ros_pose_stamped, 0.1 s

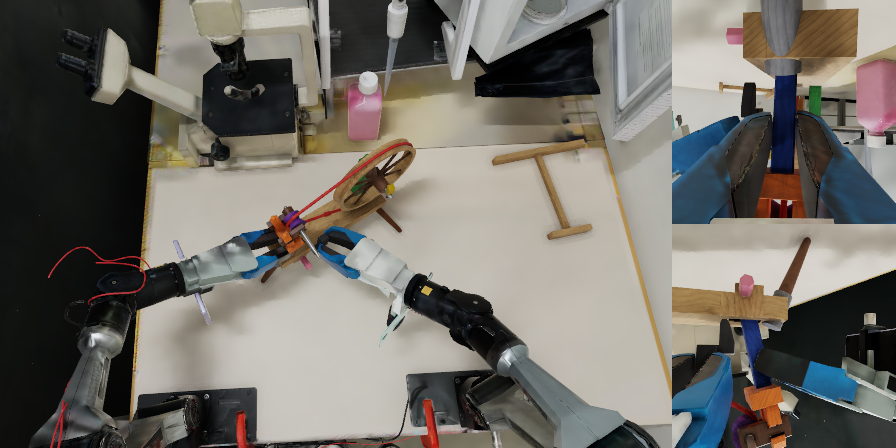R 287 -15 154, 53 72 -46, -74 65 16, 15. L 300 63 157, 36 -80 -49, 90 43 -3, 16. Camera 46 -24 984, 32 -1 -95, -7 -100 -1
right_pose: {position: {x: 0.2872, y: -0.0145, z: 0.1541}, orientation: {x: -0.314, y: 0.794, z: 0.277, w: 0.440}}
right_gripper: {position: 0.0150}
left_pose: {position: {x: 0.3000, y: 0.0634, z: 0.1568}, orientation: {x: 0.455, y: 0.732, z: -0.283, w: 0.421}}
left_gripper: {position: 0.0156}

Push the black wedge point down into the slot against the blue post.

right_pose: {position: {x: 0.3001, y: -0.0041, z: 0.1548}, orientation: {x: -0.316, y: 0.792, z: 0.282, w: 0.439}}
right_gripper: {position: 0.0000}
left_pose: {position: {x: 0.2998, y: 0.0636, z: 0.1567}, orientation: {x: 0.455, y: 0.732, z: -0.283, w: 0.421}}
left_gripper: {position: 0.0000}
